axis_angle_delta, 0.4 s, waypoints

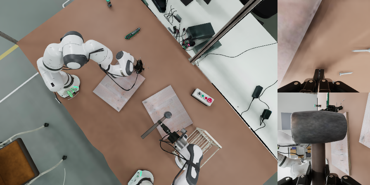R 385 -199 252, -6 96 -26, 4 -26 -97, 27. L 582 230 15, 35 -36 -86, 72 69 1, 5. Camera 325 -31 1357, 7 9 -99, 78 -62 0

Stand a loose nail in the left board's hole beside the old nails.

right rotation: -0.71 -0.11 -0.70 0.1; gripper: 0.0
left position: -1.0 -0.3 2.4; rotation: 0.24 -0.19 -0.95 8.5; gripper: 0.0
